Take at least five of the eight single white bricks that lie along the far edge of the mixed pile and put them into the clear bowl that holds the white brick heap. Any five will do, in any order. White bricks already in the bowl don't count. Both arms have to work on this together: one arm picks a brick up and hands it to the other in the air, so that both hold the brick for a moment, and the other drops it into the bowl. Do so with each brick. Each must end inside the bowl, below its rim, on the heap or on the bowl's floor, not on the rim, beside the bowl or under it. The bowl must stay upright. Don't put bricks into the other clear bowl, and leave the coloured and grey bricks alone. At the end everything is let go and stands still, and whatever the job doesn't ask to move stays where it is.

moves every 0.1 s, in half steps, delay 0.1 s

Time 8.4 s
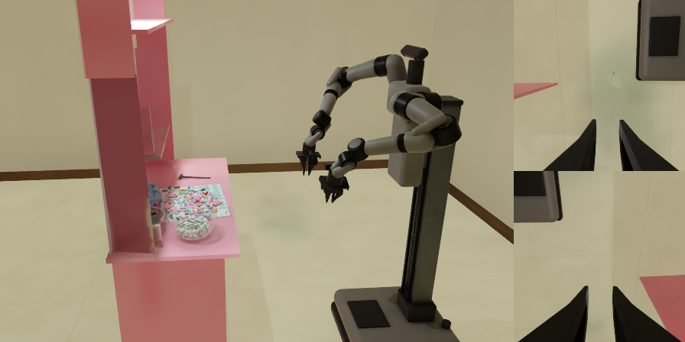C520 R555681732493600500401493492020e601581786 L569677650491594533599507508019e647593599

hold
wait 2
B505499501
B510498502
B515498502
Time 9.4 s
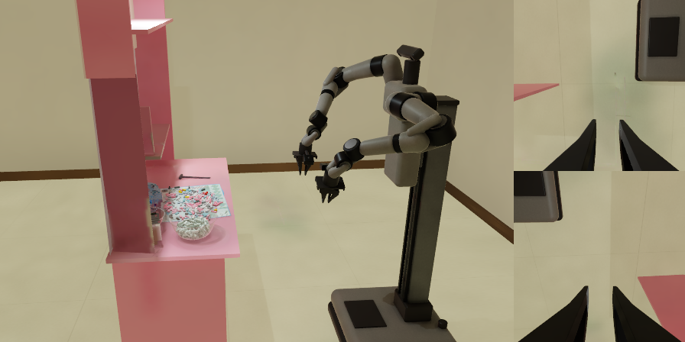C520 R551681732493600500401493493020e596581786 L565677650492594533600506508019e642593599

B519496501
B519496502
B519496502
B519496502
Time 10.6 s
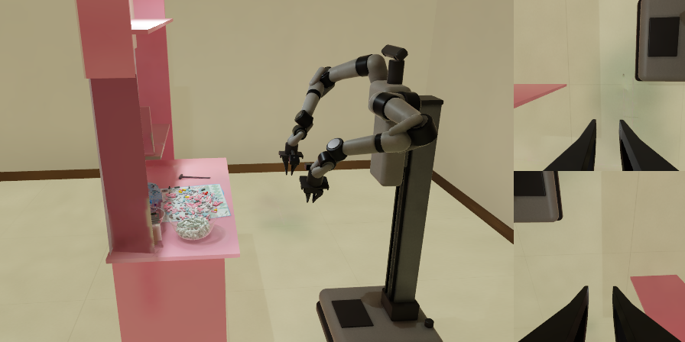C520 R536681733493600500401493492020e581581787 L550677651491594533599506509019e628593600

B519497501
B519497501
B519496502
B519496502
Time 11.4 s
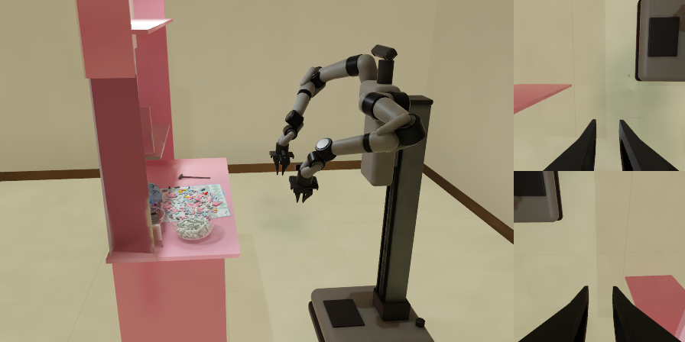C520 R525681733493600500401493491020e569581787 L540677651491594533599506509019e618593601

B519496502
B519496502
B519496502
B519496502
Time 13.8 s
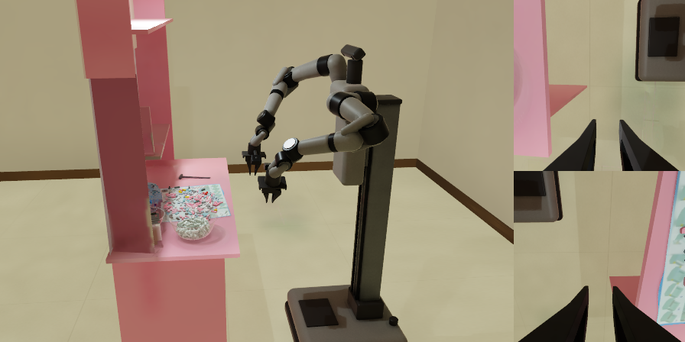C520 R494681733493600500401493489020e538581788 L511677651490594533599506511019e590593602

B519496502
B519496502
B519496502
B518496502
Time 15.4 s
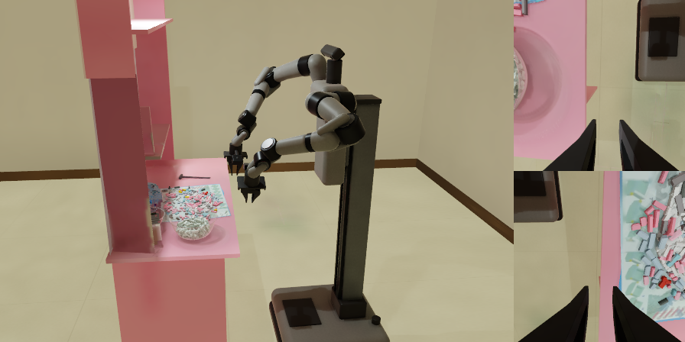C520 R474681732493600500401493488020e517581788 L492677651490594533599506512019e572593603

B519496501
B519496501
B519496502
B519496502
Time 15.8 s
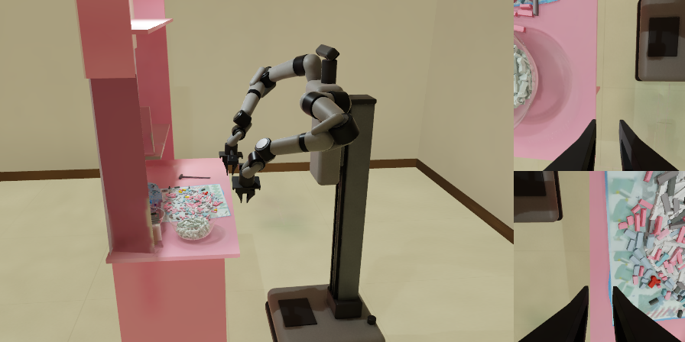C520 R470681732493600500401493488020e512581788 L487677651490594533599506513019e568593603

B519496502
B519496502
B519496501
B519496501
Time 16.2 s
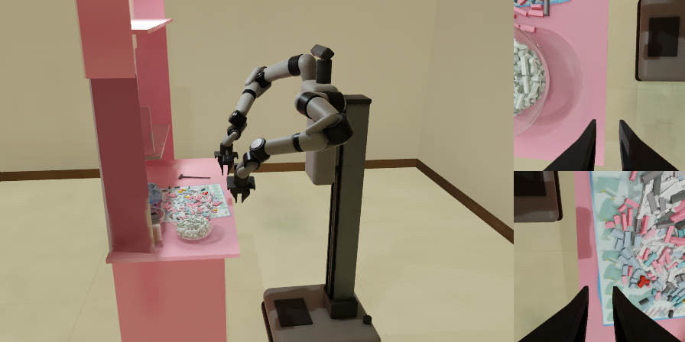C520 R464681732493600500401493487020e507581788 L483677650490594533599506513019e563593603

B519496502
B519497502
B519497502
B519496501
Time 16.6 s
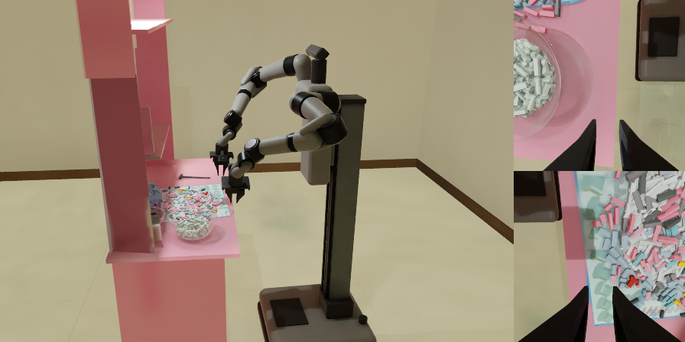C520 R459681731493600500401493487020e501581788 L477677650490594533599506513019e558593603

B519496501
B519496502
B519496502
B519496502
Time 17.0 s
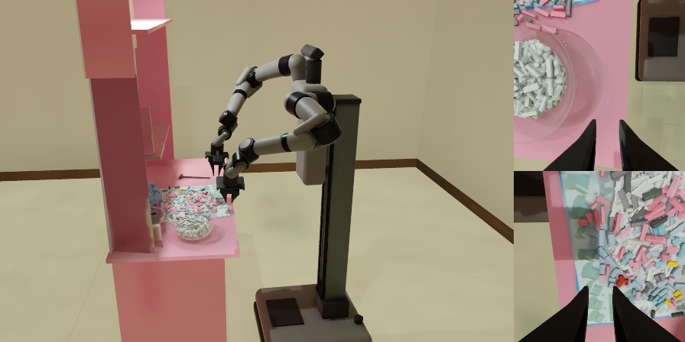C520 R454681731493600500401493487020e496581788 L473677650489594533599506514019e554593603

B519496502
B519496501
B519496501
B519496502
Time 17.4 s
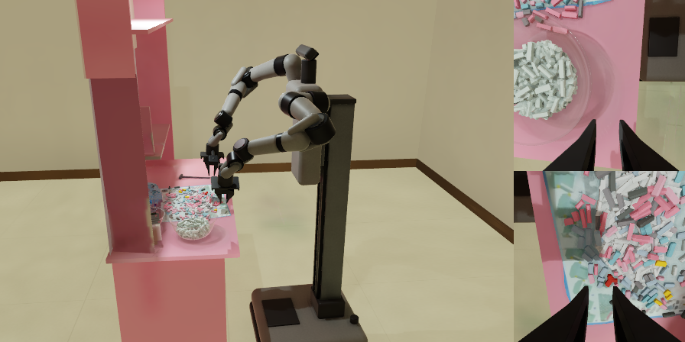C520 R449681731493600500401493486020e491581788 L468677650489594533599506514019e549593603

B519496502
B518496502
B518496502
B518496501
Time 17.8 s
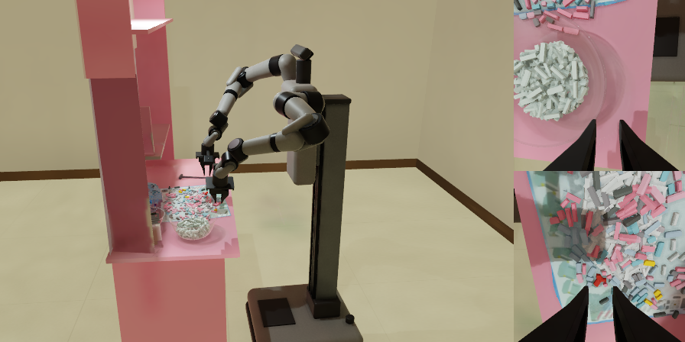C520 R444681731493600500401493486020e486581788 L463677650489594533599506514019e544593603

B519496501
B519496501
B519496502
B519496502
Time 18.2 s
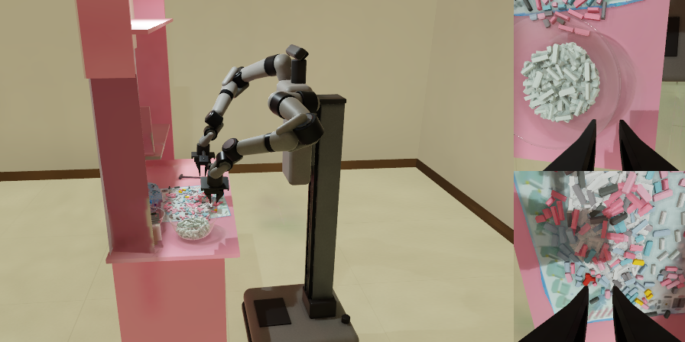C520 R439681730493600500401493486020e480581787 L458677649489594533599506515019e539593604

B519496502
B519496502
B519496501
B519496501
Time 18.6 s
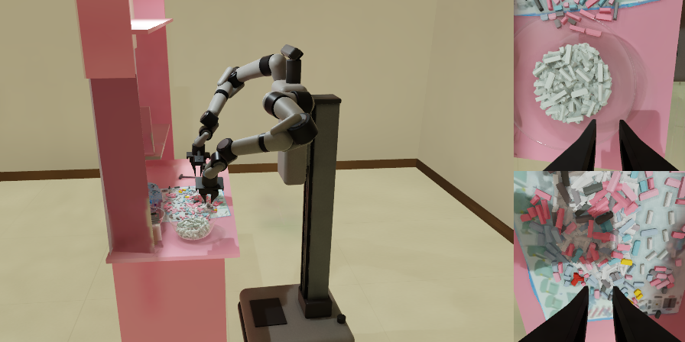C520 R434681730493600500401493485020e475581787 L454677649489594533599506515019e535593604

B519496502
B514497501
B509498501
hold
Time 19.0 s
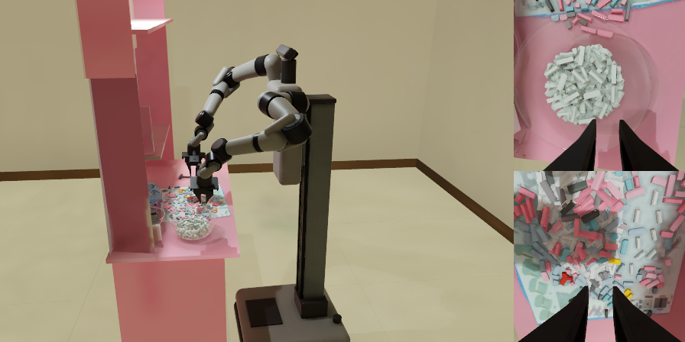C520 R429681730493600500401493485020e471581787 L449677649489594533599506515019e531593604

hold
hold
hold
R492510489500500500493
R481522479500502500493
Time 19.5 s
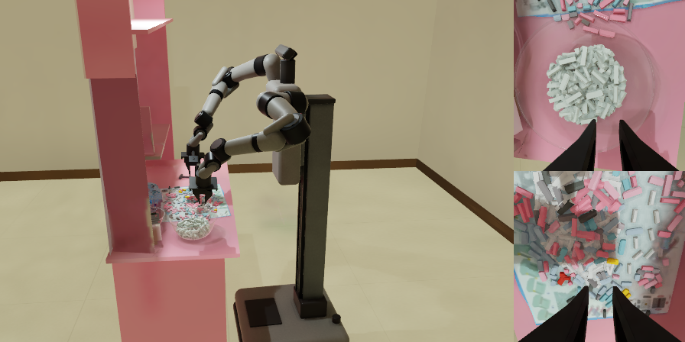C520 R428681730493600500401493485019e469582786 L449677649489594532599506515019e530593604

R471538463500502502495
R473550451500502500500
R480544459
R480542460500504500500
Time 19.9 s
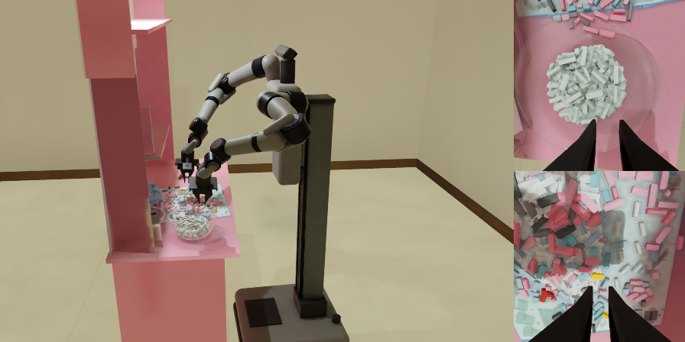C520 R422688725492600501401492487013e466588781 L449677649489594532599506515019e530593604

R479544462
R481544465
R496526475498500498500
R495522479
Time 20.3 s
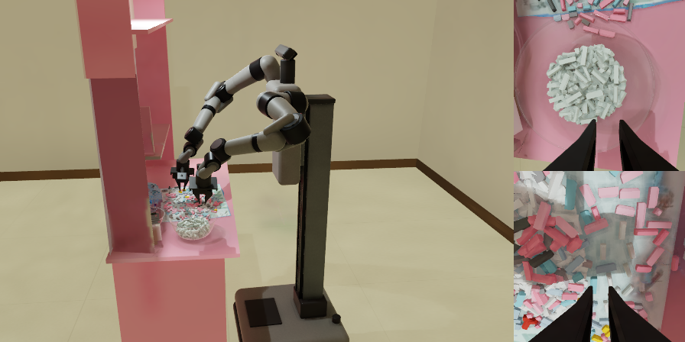C520 R418696720491600502401492490013e463596774 L449677649489594532599506515019e530593604

R495524483
R495526483
R502522484498500498500
R500512488
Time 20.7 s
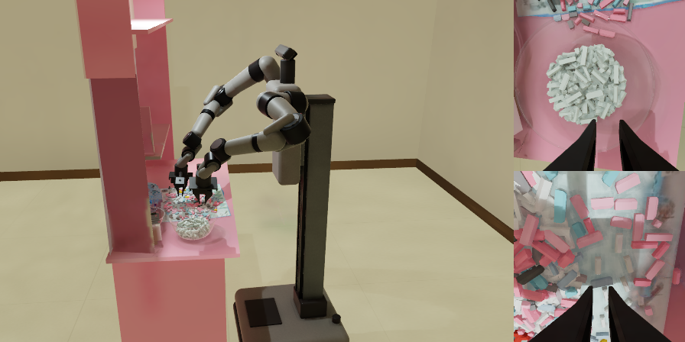C520 R416701718492600501401492490013e462599771 L449677649489594532599506515019e530593604

R500510490
R499512492
R501516492
R503512492
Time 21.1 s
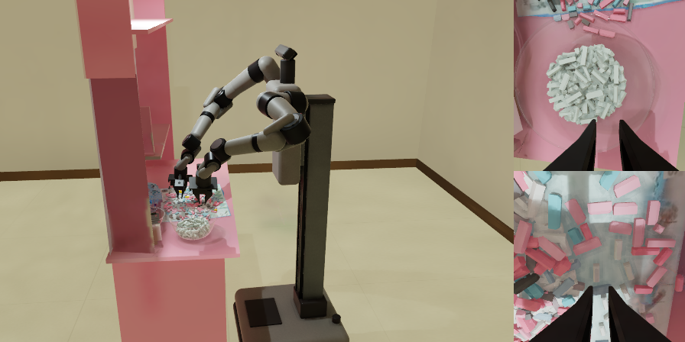C520 R416703718492600501401492491013e462601769 L449677649489594532599506515019e530593604

R501508492
R499508492
R499504492
R501502492
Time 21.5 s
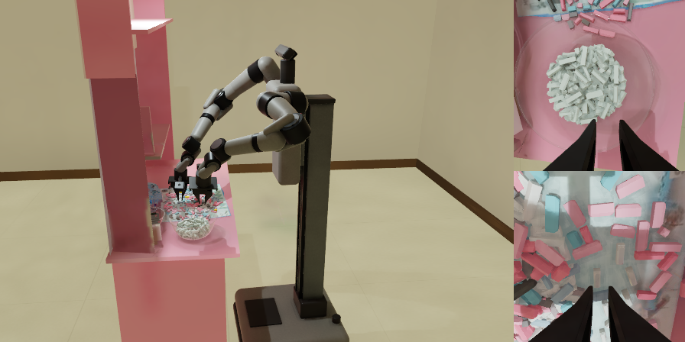C520 R416705718492600501401493491013e462603769 L449677649489594532599506515019e530593604

R501498492
R501498494
R501498492
R501498494
R501498494
R501498496
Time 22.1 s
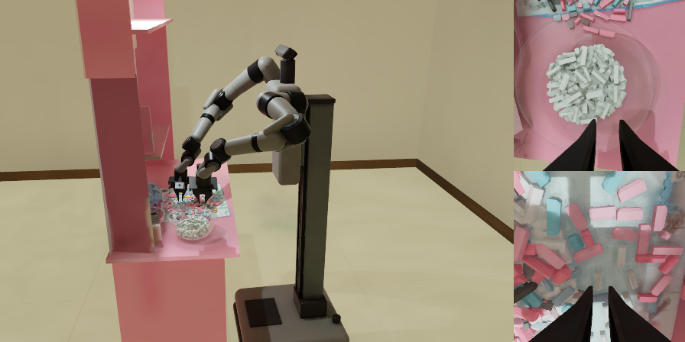C520 R416705717492600501401493491013e462603769 L449677649489594532599506515019e530593604

hold
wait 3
R502502498
R503506496
R503514494
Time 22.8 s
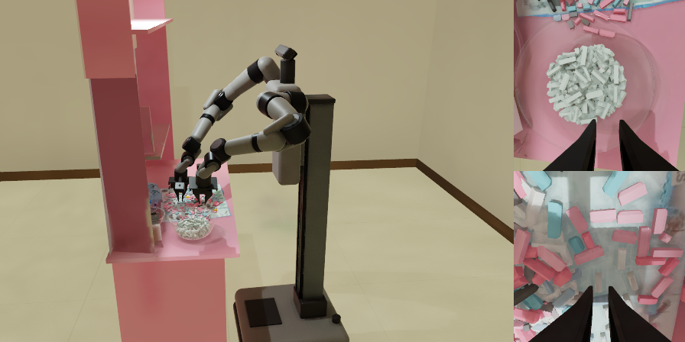C520 R416706716493600501401493490013e462603768 L449677649489594532599506515019e530593604

R498518498
R498520500
R498518500 Le496484501
R498512500 Le496482501
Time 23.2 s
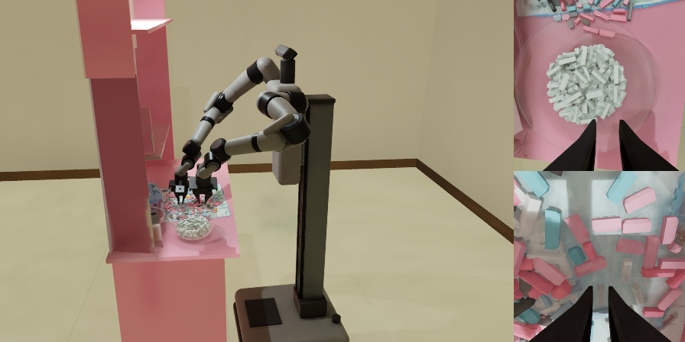C520 R416710716493600501401493490013e462606767 L449678649489594533599506515019e530593604

R498510500 L493494495
R496506501 L493494495
L504502501
R498500500500500502488 L506502501
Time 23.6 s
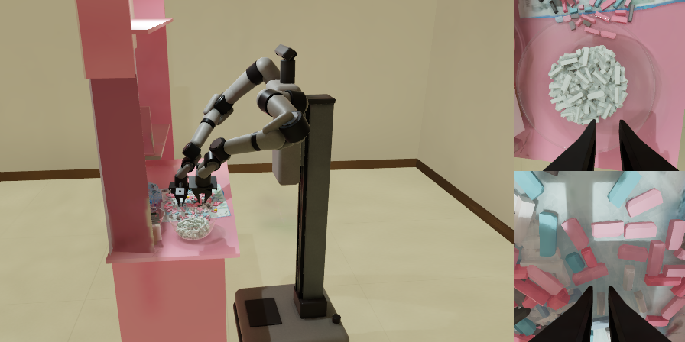C520 R416712716493600501401493490013e463607766 L448677649489594533599507515019e530592604

R498498500500500502488
hold
hold
hold
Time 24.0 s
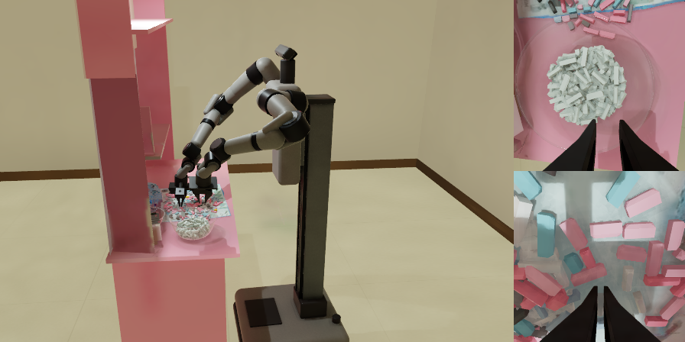C520 R416712716492600501401492490005e463607766 L449677649489594533599506515019e529591604

R500482502
R500466502
R504450499 L494500511504500501500
R499438504 L490500523508500501500
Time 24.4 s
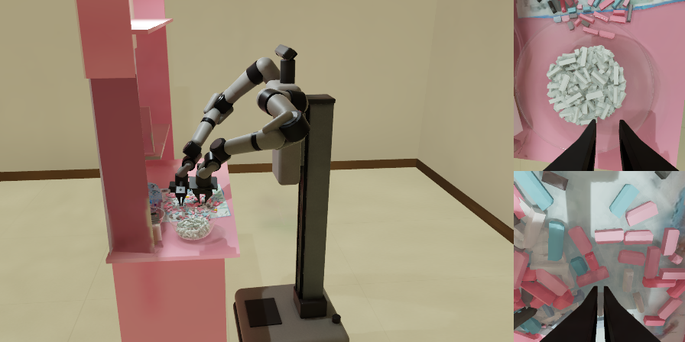C520 R417708714492600499401492490005e463606767 L449677649489594533599506515019e529592604

R506446501488500496496 L486502538516502502500e487512504
R510456500473498494496 L485502544522502503500e487516506
R509468505465498493496 L477498543525500506500
R509474509465498493496 L471492546529500509500
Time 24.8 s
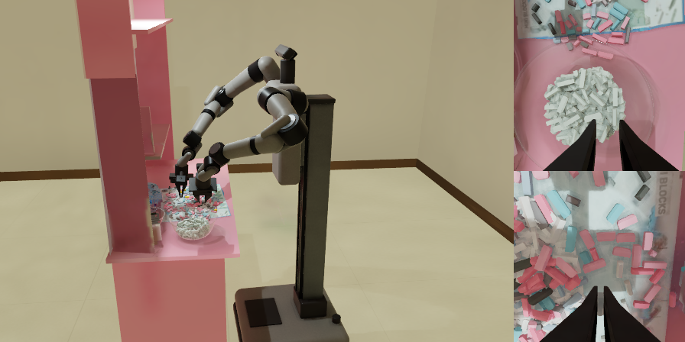C520 R418697711495598483401493488005e464600776 L445678657486588545599508515019e528596605

R510480504465498492496 L483502546530500505500
R514482502463498492496 L489506545530502501500
R514484500463498492496 L485504542530502503500
R514484502463498492496 L486502540532500503500
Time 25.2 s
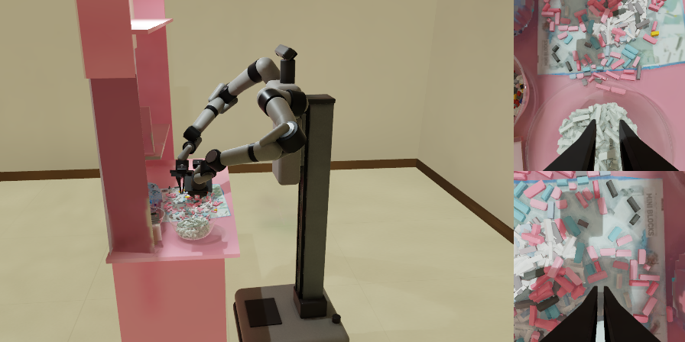C520 R419694710499592460401493487005e468599785 L441678664483579559598509516019e527602606

R514484500463496490496 L491504543532502501500
R516484499463496490496 L494506542530502501500
R516486499463496490496 L491502543532502503500
R516490504465498491496 L491502543532502503500
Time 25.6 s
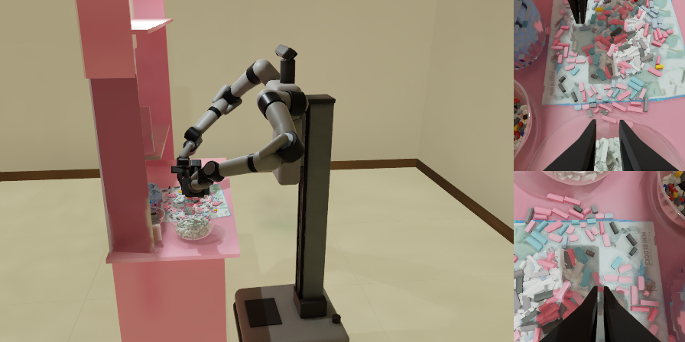C520 R422689706505577436401493484005e472602791 L438678671481564574598509517019e526611608

R514490504465498491496 L490502541532502503500
R514486498463496492496 L489502543532502503500
R514486498463496492496 L489502545532502503500
R517486497463496492496e521548505 L489502547532504503500
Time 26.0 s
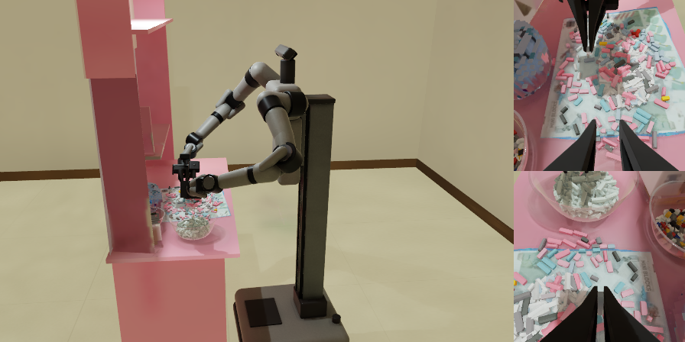C520 R424685705510557418402493483005e476608794 L435679678480547586598509518019e525622613

R517486497463498492496e522550501 L488500549532504503500
R519484493461496490496 L486500552532502503500
R518488491467496491496 L486500552526502502500
R514486488475498494496 L487500547518502501500
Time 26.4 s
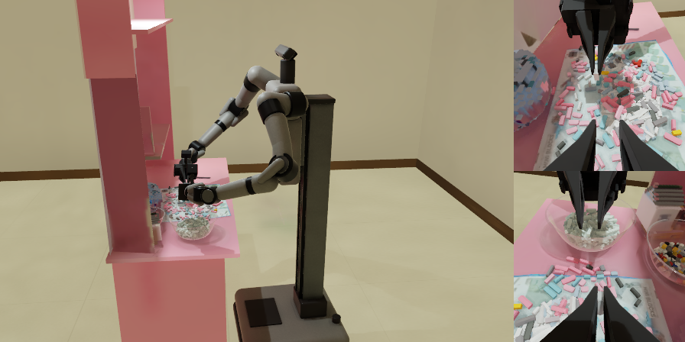C520 R426682704514533407402493483005e479617793 L432680687481528594598508518019e523632620

R509484491480498497496 L490498539514502500500
R505486495484498498496 L495500532508502499500
R503490496488498496496 L498502524
R507492495490498496496 L499504520
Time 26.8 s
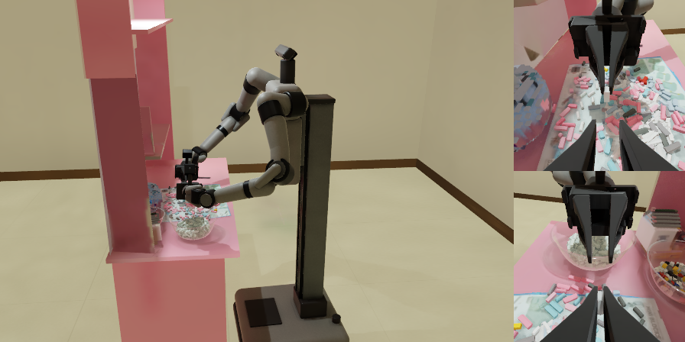C520 R427679703516521403402492482005e480622792 L429679694480521596598508519019e520638626

R505492497492500499496 L499504518
R502492498492500499496 L500504516
R502492498492500499496 L500502516
R502490498492498499496 L498504516
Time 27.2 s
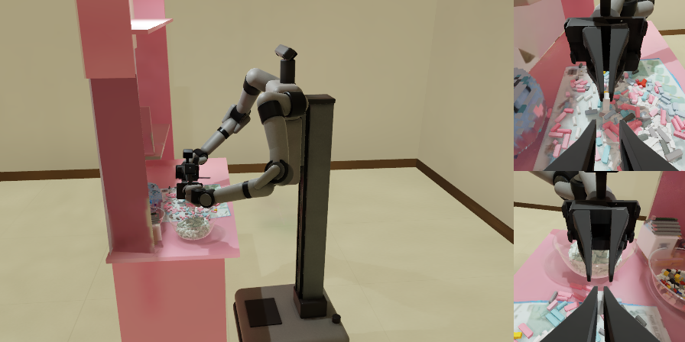C520 R428678702516515402402492483005e481624791 L429680697481520596598508517019e520639627

R502492498 L500504514
R500496500 L499500508
hold
hold
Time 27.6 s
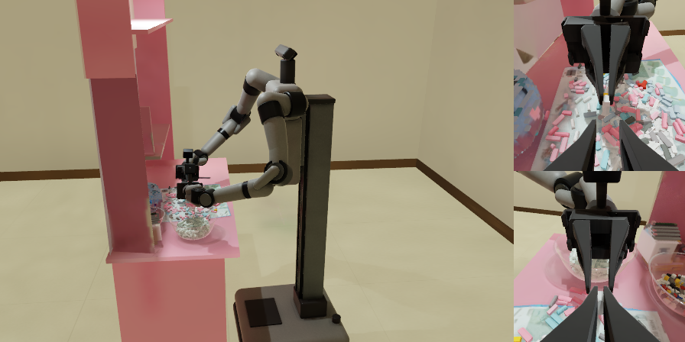C520 R428677702517513402402492482005e481625791 L429681699481520596598507518019e519640628

hold
L499502508
L496504514
L497504518
